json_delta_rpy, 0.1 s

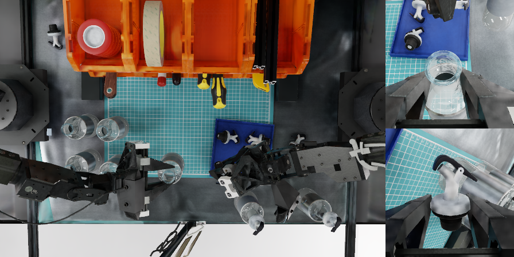R -145 -62 135, -24 66 -71, -43 58 69, 31. L -148 52 163, 0 -84 -54, -100 1 -3, 25. Camera -1 4 866, -7 0 -100, 1 -100 0

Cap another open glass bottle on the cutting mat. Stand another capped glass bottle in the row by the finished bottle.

{"right": {"position": {"x": -0.4, "y": 1.9, "z": 2.2}, "rotation": {"roll": 1.0, "pitch": 2.3, "yaw": -1.8}, "grip": 0.36}, "left": {"position": {"x": 10.2, "y": -8.8, "z": -2.0}, "grip": 0.22}}
